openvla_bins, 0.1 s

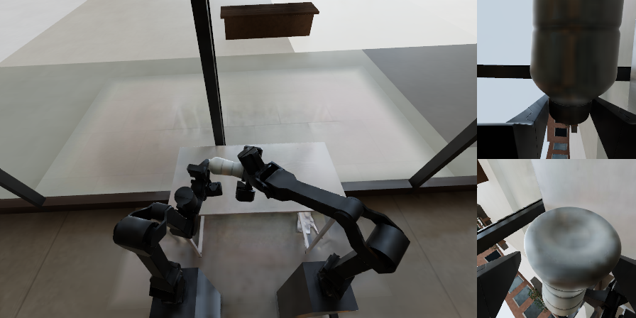R 11 40 766, -33 -14 93, -17 98 8, 86. L -119 21 788, 22 -82 53, 4 55 83, 34. Camera 845, -3 -63 -78

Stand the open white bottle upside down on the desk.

128 128 128 128 128 128 255 128 128 128 128 128 128 71
